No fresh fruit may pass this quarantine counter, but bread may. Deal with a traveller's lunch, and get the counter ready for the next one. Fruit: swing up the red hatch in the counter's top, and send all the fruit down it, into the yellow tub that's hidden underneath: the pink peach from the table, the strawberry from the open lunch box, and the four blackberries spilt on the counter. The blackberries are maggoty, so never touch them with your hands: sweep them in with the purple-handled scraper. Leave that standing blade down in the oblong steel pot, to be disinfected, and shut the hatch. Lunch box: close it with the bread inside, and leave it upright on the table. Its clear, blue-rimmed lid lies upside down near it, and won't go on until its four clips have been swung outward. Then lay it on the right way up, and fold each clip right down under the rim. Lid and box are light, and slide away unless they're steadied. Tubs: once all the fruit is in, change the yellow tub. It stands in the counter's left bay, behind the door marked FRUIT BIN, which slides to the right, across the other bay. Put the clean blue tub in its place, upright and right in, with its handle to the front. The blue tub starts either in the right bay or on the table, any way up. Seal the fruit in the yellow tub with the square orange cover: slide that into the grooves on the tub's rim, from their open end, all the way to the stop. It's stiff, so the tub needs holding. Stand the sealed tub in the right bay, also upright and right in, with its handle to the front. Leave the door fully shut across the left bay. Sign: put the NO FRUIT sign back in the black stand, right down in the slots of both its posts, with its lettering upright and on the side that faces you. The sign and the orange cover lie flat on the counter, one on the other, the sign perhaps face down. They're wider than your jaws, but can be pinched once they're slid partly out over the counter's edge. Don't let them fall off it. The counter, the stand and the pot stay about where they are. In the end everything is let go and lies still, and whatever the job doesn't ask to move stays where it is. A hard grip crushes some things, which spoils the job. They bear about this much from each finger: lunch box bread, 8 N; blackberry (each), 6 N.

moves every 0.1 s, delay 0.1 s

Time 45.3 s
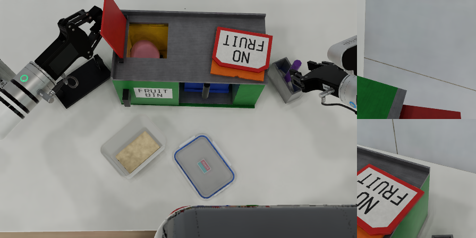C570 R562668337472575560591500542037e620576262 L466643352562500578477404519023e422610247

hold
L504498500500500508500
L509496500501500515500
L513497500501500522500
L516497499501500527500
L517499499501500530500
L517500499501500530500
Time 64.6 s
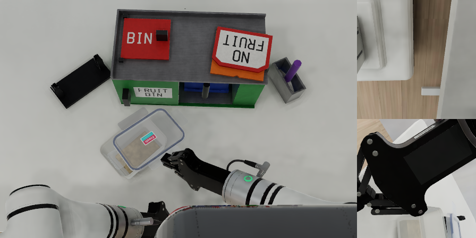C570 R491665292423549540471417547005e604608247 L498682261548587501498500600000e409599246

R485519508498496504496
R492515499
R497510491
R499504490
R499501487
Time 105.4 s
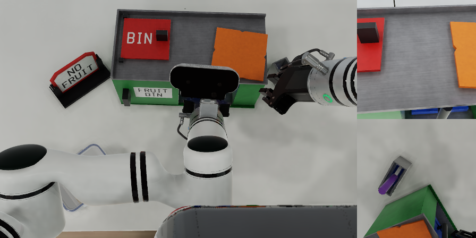C570 R537639315473589537448519417021e607585272 L514674324507580560599500489024e457606269

hold
hold
L500505509
L502509517
L502508517
L504506511e505487512
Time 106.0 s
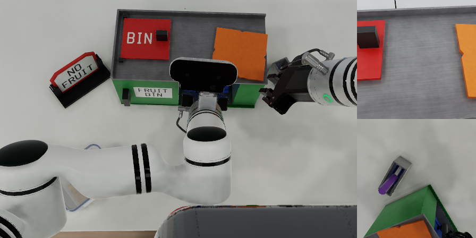C570 R537639315473589537448519417021e607585272 L514677328506580560599501489024e457604271

L505507509e506485514
L502505513
L501502508
L501500502
hold
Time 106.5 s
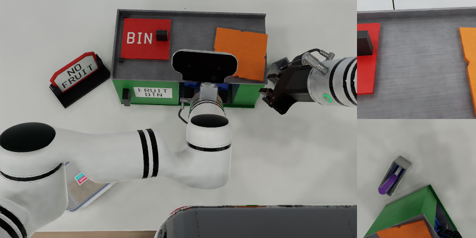C570 R537639315473589537448519417021e607585272 L515679333506580560599500489024e459601274

hold
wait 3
R499501498502495503500 L500500500500500500476
R498502497505489506500 L500500500500500500476
R499504495510484510500 L500500500500500500486
R500504494514480513500 L500500500500500500488e502491507
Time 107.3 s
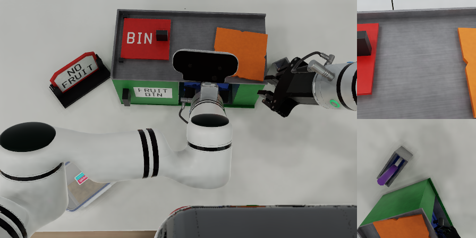C570 R536640315463585538458522412021e612587264 L515679333507580560599500489013e459600274

R501506491518483512500 L500500500500500500488e502489509
R501507490521487511500 L500500500500501501488
R496507482524489508500 L500498493
R496505480526492507500 L500496485
R489501472528492506500 L499497473
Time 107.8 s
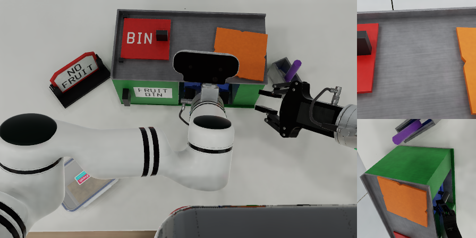C570 R533642308436558550482553417021e622593231 L515678331507580560599500489013e460599276

R490500470528495504500 L497499466e499497502
R488499469528495503500 L496501463e500495504
R486496473530493502500 L496499466499501501490
R484492482531490502500 L492494472495502502490
R480492487530489503500 L491492473492504501490
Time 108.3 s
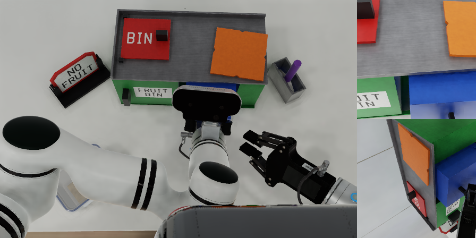C570 R526643292426525562489587451021e624589222 L515677314508581558599500488013e458599276

R484493494524491503500e485524510 L486491477491505501490
R488495497517493503500e486520508 L484492477491507502490e483480515
R493496500509497501500 L482493478492513503490e476475517
R495497500503499501500 L480492480492520504490
R497497500 L482492474492518495490
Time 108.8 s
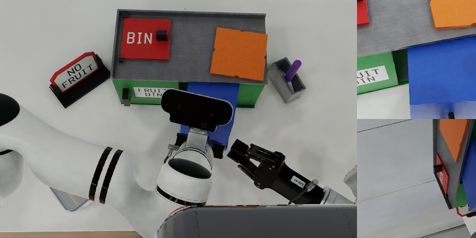C570 R521642290419505558490597478021e619598227 L511672301515589543595499469013e447592279

R499499501 L488492467490514485490
L475489471486503478490
L464482480483493474490
L459480492481487475490
L465479497479485475490
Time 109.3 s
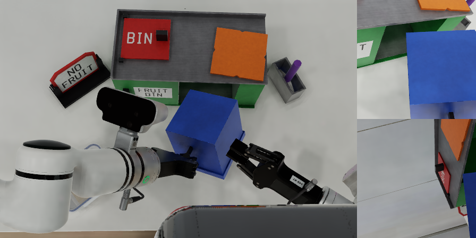C570 R521642290418504558490597479021e619598227 L504663289552583522582459460013e413580271

L474477506482482474490
L481475512484480472490
L490472517489476472490
L496472517492474473490
L504479514489473475490
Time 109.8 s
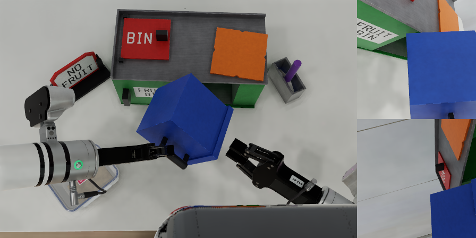C570 R521641290418504558490597479021e619598227 L496651292579556525559419494013e402564263

L511485513486474476490
L522485508485476477490
L526489501485478479490
L525492493487483483490e506548455
L520496490490487487490e510540456
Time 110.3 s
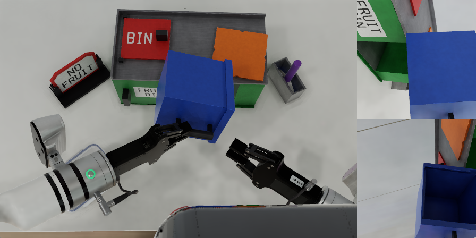C570 R521641290418504558489597479021e619598227 L505642298580531551521405524013e398583246

L511500492493493493490
L505502494494498496490
L501501498496500498490
L501502497497500499490
L500503496497500499490
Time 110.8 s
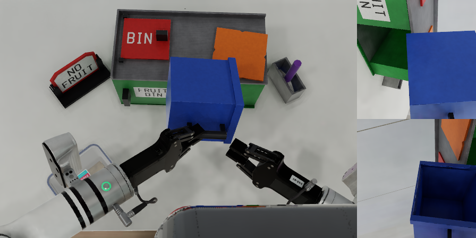C570 R521641290418504558489597479021e619598227 L509641296578527556511405530013e401593235

L501502496496500499490
L501501498
hold
L500501499
hold
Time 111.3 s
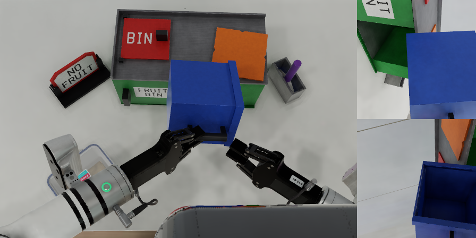C570 R521641290418504558489597479021e619598227 L509642295578528556510406533013e400592235

hold
hold
hold
hold
R491501506
R483502513499500500500
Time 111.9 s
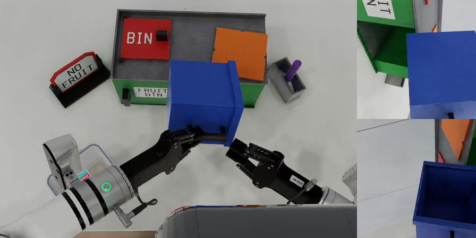C570 R520642290418504558490597479021e618598228 L509642296578528556511406533013e400592235

R481501514
R482500511
R489499505
R496499501
hold
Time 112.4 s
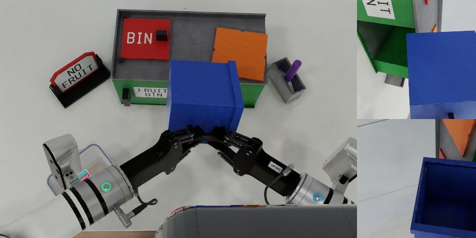C570 R514642295418504558490597478021e615602230 L509642296578528556511406533013e400592235

hold
R500500500500500501478
R500500500500500500478
R500500500500500500488
R500500500500500500488
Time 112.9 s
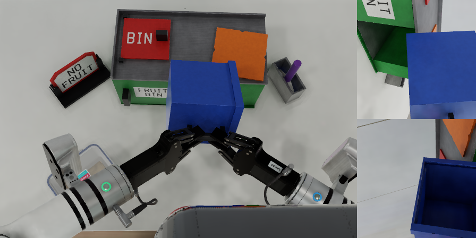C570 R513642295418504558489597478013e615602230 L509642296578528556511406533013e400592235

R500501499500500500487
hold
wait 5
L500500500500500500514
L500500500500500500512
L500500500500500500510
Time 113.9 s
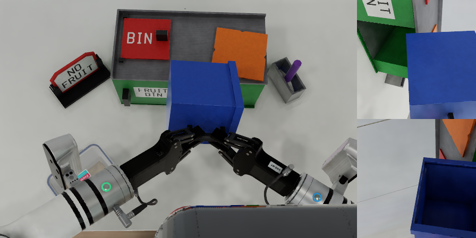C570 R514643295418504558489597478014e615602230 L509642296578528556511406533018e400592235

R500497502
R500497502
R500497501
R500498501
L488496491
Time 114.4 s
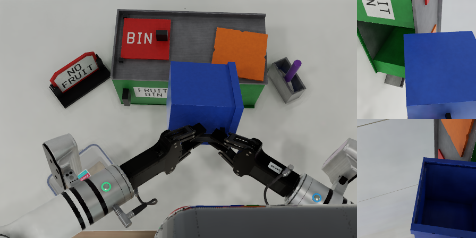C570 R513642295418504558489597478014e615602230 L509642296578528556511406533023e400591236

L475492482
L467502490504509513500
L466511502507516525500
R509506498504497493490 L466517517508518530500e491453526
R518511495508494485490 L467525521506516531500
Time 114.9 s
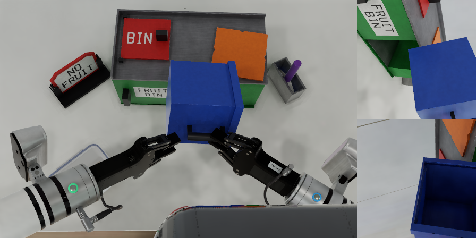C570 R514642295418505557491597479014e616601231 L497643293578542546534409526023e394577240

R522515493511491477490 L469531529508514533500
R522516492512488474490 L472533531507511532500e508524505
R522518493512487472490 L476533527507506532500
R522519494513487472490 L481529527510505533500
R521519493513487472490 L486523526513503532500
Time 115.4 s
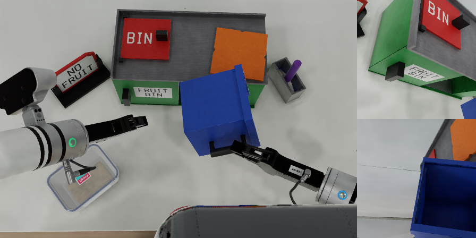C570 R524650292416529545533594501014e624589235 L481658307551576540582443505023e398580246

R522520493513487472490 L487522525512502532500
R521520494513487472490 L491518521510502529500e540527537
R521521495513488472490 L493516520509502525500
R519520495513488473490 L495512516508502519500
R518521495512488473490 L497509511506501514500
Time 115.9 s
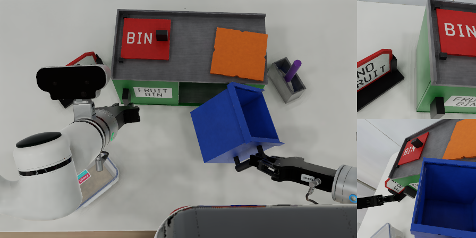C570 R534660289428559537569564533014e628579238 L474669318510583554600491496023e414596260

R518522496513488473490 L499504505503500507500
R516522497513488473490 L501501501
R512521496512489475490e491513518
R508519497512489476490e487518523
R503510504511490482490
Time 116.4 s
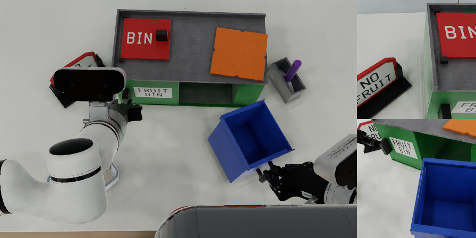C570 R543672286454579540579517559014e627582242 L473670320502582558600500496023e420599263

R499506502506494489490
R499503501503497495490
hold
hold
hold
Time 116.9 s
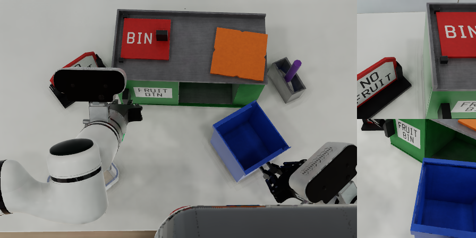C570 R543674287462582543576501565013e623587246 L473671320502582558600500496024e420599263

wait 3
R500503499
R500506499500501499490
R500509499500501498490
R500509500
R500505500
hold
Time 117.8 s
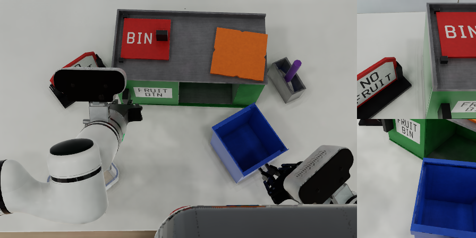C570 R543677287464582544576499565014e622590246 L473671320502582558600500496024e420599263

hold
hold
R500500500500500500514 L500508506
R500500500500500500512 L500516512499501500500
R500501500500500500510 L502516511
L503513509
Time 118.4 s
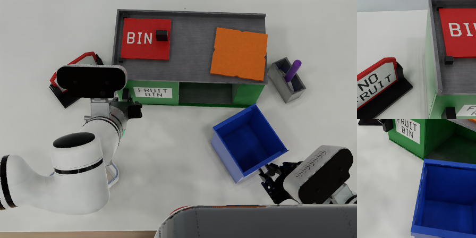C570 R543678287464582544576499565023e622589246 L473675323502582557600501496024e421599263

R501506500500494500500 L503513508
R501512500500489500500 L502513508
R504513502500488500500 L502507505
R502510502500489500500 L502501502
R502505502500494500500
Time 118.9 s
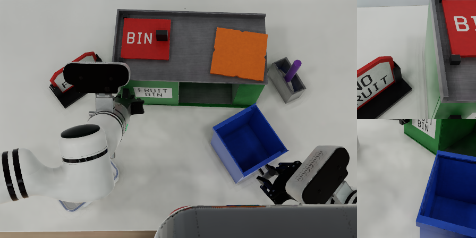C570 R542682286457582538566500575024e622586249 L473680326502582557600500495024e423600264

R502502502
R502501501
R502500501
hold
hold
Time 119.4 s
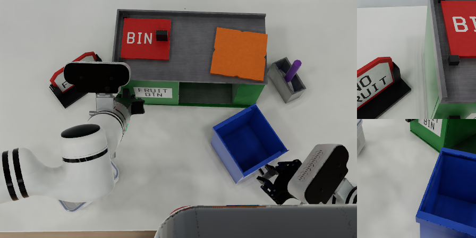C570 R543683286455582536563500577024e622585250 L473680326503582557600500495024e423600264

hold
hold
L512500499
L524500498
L538500498
L543500498
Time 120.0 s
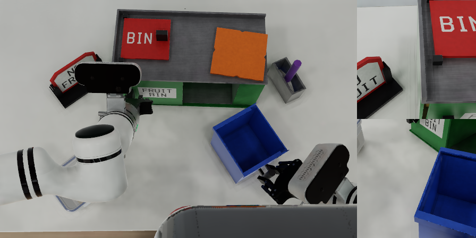C570 R543682287456582536564500577024e622585251 L479680326502582557600501496024e428602266

L547499497
L546499497
L544499497
L542499497e538496511
L532499498e528492511
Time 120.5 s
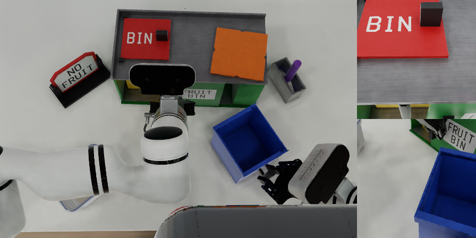C570 R543682287456582536564500577024e623585251 L499680325502582557600500496024e446605270

L522499499
L510500499
L505500499
hold
hold
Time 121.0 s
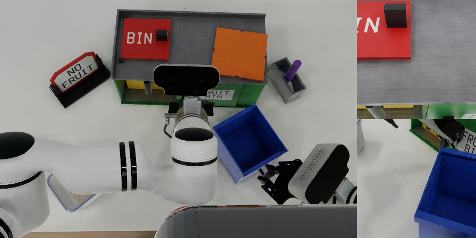C570 R543682287456582536564500577024e622585250 L507680325503582557600500495024e452603272

hold
R500501499 L498491494
R501502497500501499500 L494483488
R501502498 L481482486501504499500
R498500498 L470484486502507499500
R498500499 L451496492503510501500e439483499
R498500499 L443506496503512501500e429475492
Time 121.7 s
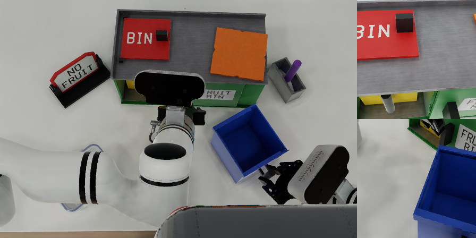C570 R543683286457582537565499576024e622585250 L501672318510581558599498486024e441601272

L444510502503511502500
L454510505503510501500
L474506503502506500500
L487503501
hold
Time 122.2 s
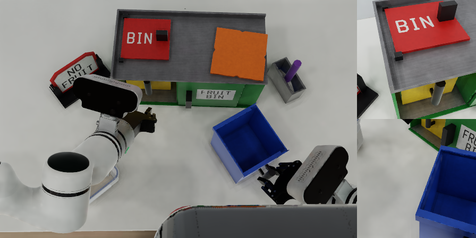C570 R543683286457582537564500577024e622586250 L482676319519579559595499469024e417592267

L498500500
L498500500
L498501500
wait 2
L500509516500505501500
L501517531500510501500
L502514533501509500500
L506511524500506500500
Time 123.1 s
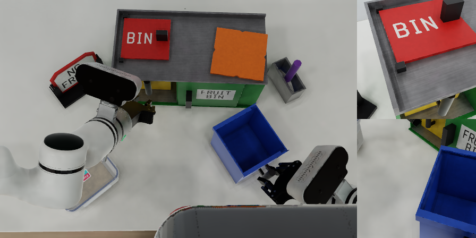C570 R543683286457582537564500577024e622586250 L482680326523579557592500462024e418590270

L509510517
L512508515
L509504507
L505501501
L503500499
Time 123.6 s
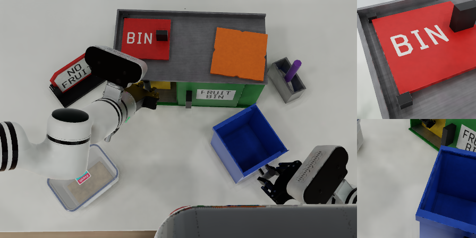C570 R543683286457582537564500577024e622586250 L484684334525579556591501458024e422589273

L503500499
L503500499
L503500499
L502500500
L502500500
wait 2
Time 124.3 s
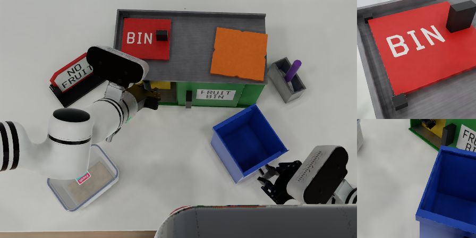C570 R543683286457582537564500577024e622586250 L485684334526579556591500458024e423589274

hold
hold
R500500500500500500476 L499500500500500500476
R500500500500500500476 L499500500500500500476
R500500500500500500486 L499500500500500500487
R500500500500500500487 L500500500500500500487
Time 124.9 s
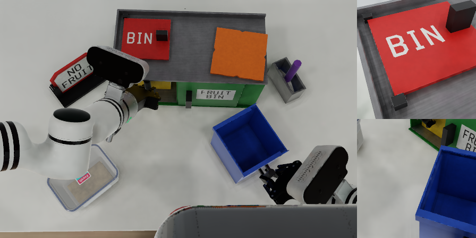C570 R543683286457582537564500577014e622585251 L485684334526579556591500458013e422589273

R500500500500500500487 L500500500500500500487
R500500500500500500487
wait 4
R492485499496497502490 L500497491
R484470498492494504490 L500494482
R487475503496495503490 L500495471
R497491505 L499496465
L498498460
L497499460
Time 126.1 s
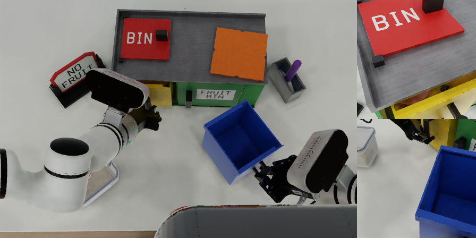C570 R539676286452583529560507580014e621577259 L485682320526579555591500458014e418592268

L497500460
L499500460e494511483
L500499460e495510483
L499498461
R479492501493497500490 L493482469504506495490
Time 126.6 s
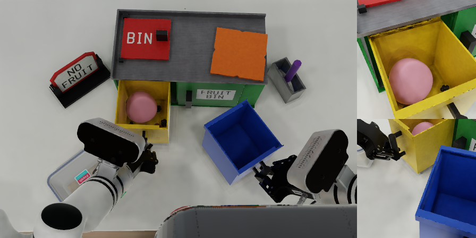C570 R539676286452583529560507580014e619576262 L484683299525579555591501458014e413595258

R458484502487493500490 L488465477508513492490
R442483508490494499490 L467459496509513495490
R441490507493498497490e430482554 L454461506507510498490
R442497500496505495490e427501540 L442474512502503502490e472432489
R442499500499510493490 L438488508497498504490e484441493
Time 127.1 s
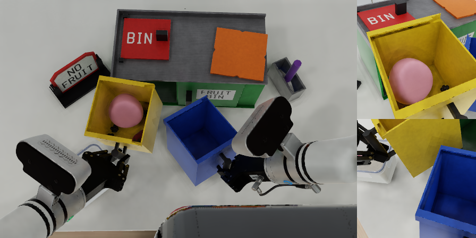C570 R518671287455588514561519577014e597568284 L472667293542571557583496444014e396577245

R442503498500513493490 L437493510496494506490
R443506498501514494490 L436492511496490507490
R447508504503516495490 L449492507496490505490
R450509509505517496490 L460492505498491505490
R469508511506515497490 L480495503499495503490
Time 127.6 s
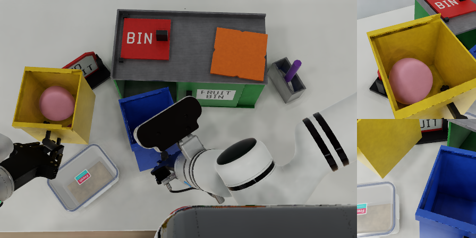C570 R491673292470591528582510556014e562576289 L443663296528578555590499456014e392556242

R485506508505512498490 L494497502
R497504506503507498490e482500494 L502497502
R498501502e491495499 L502498501
L501498502
L501498502
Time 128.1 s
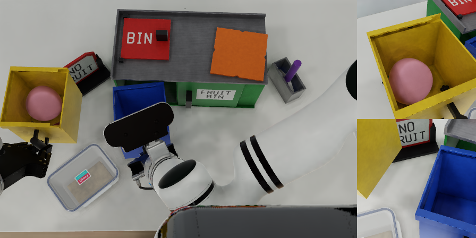C570 R485675295476590536590506544014e548579285 L440663296525579555591500459014e392553241

L500499502
hold
hold
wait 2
R503503509502503500490
R506505517505506500490
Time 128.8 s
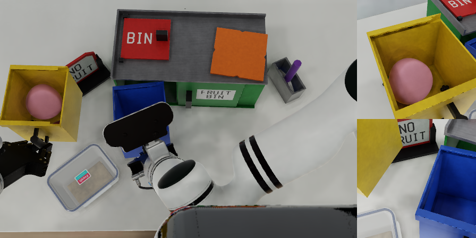C570 R485675296477590537590505544014e548579285 L440662297525579556591500459014e392553242

R505507521507504500490
R501509519507501501490
R498508520506501501490
R496506520505503500490e490501496
R495504525504504500490e489498496
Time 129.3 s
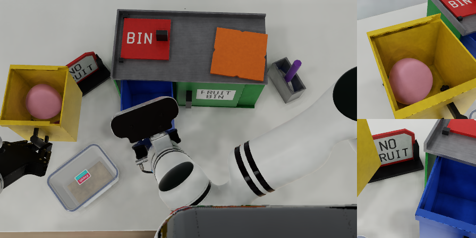C570 R487679307479585548592501538014e547582283 L440662297525579556591500459014e392553242

R495503529504503500490
R497502533503504500490
R497502531501504500490
R496501519500503501490
R498501515
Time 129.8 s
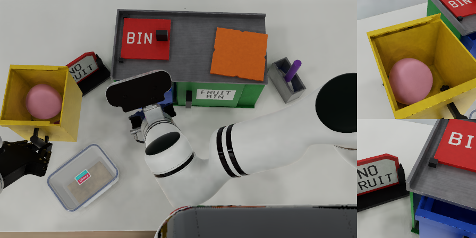C570 R485680322483583554595499532014e543583282 L440662297525579556591500459014e392553242

R498502515
R500501519501502500490e494496499
R500501511e494496499
R498500507
R499501507
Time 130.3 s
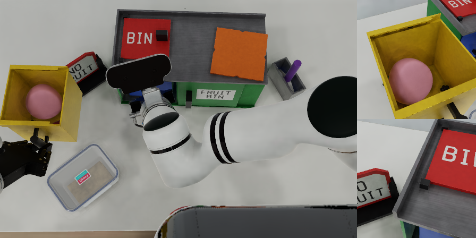C570 R485681328484582554595499530014e541582281 L440662297525579556591500459014e392553242

R500501509
R500501506
R500501505
R500502506
R500503507
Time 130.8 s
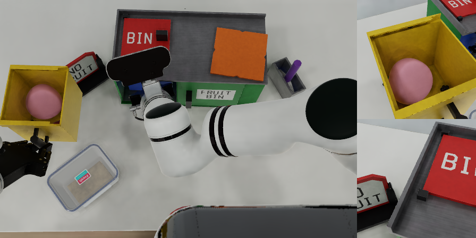C570 R485681332484582555595499530014e540582280 L440662297525579556591500459014e392553242

R500503504
hold
hold
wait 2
R500501500499500500514
R500501500499500500513
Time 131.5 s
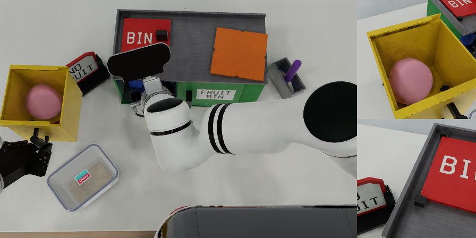C570 R485681334484582554595499530014e540583280 L440662297525579556591500459014e392553242

R500500500500500501511
hold
hold
hold
hold
